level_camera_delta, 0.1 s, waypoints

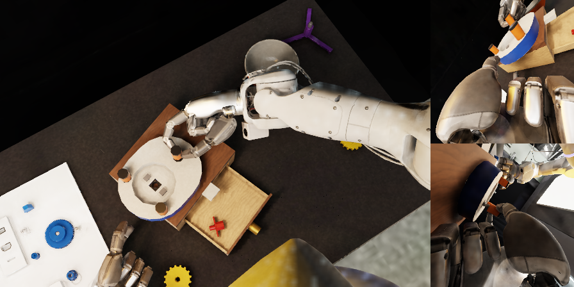R -72 813 238, -54 32 -78, 75 -25 -62, 20, tips -41 -80 193, -38 -109 197, -22 -78 99, -2 -81 93, 16 -87 81. L -168 858 90, 36 1 93, 0 100 -1, 54, tips -49 65 193, -48 133 199, -20 79 100, 0 81 94, 18 85 83. Camera 955, 0 95 30, 100 0 0

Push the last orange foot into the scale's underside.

R500506500500500500480t500500500m500500500l500500500 L500500500501500501502t500500500i500499500
